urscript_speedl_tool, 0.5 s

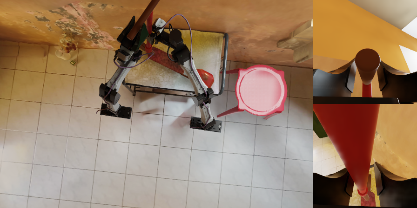R -75 1147 457, -87 4 48, 48 7 87, 40. L -89 868 379, 11 -99 8, 83 5 -55, 44. Camera 1546, -2 100 6, 100 2 0

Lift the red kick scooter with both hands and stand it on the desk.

speedl(in_tool([0.001, 0.004, 0.000, -0.01, 0.01, 0.00]), a=5) # right
rq_move(0) # right
speedl(in_tool([0.000, 0.000, 0.000, -0.02, 0.01, 0.00]), a=5) # left
rq_move(1) # left
